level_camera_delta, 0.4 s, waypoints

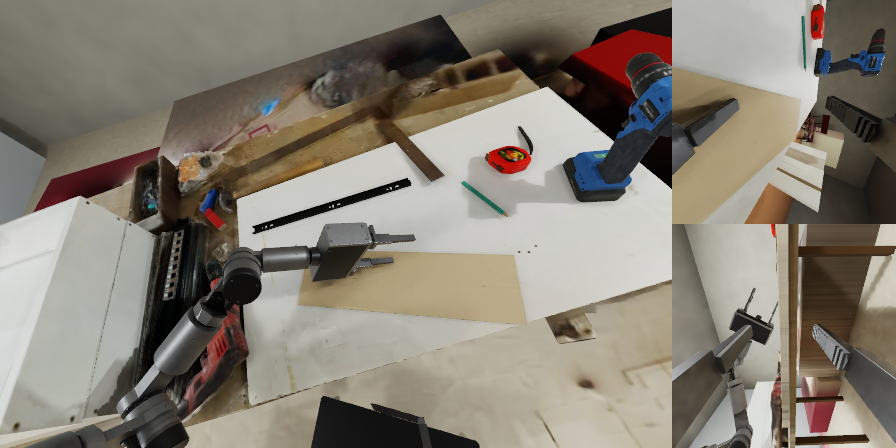R 13 592 -83, -10 0 100, -1 100 0, 65. L 6 530 227, 86 47 19, 47 -88 8, 92. Camera 606, -20 85 49, 97 23 0

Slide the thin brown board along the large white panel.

R500502500500500500499 L494506474498501502501
